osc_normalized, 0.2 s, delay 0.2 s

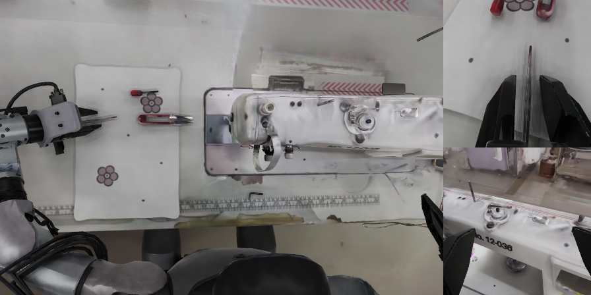R 170 -272 308, 87 40 -28, 41 -91 -3, 82. L 255 253 15, 21 -76 -62, -96 -28 1, 20. Camera 207 118 752, 1 -15 -99, 5 -99 15

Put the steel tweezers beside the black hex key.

[0.000, 0.000, 0.000, 0.000, 0.000, 0.000, -1.00, -0.003, -0.001, 0.004, -0.007, -0.003, -0.005, 1.00]
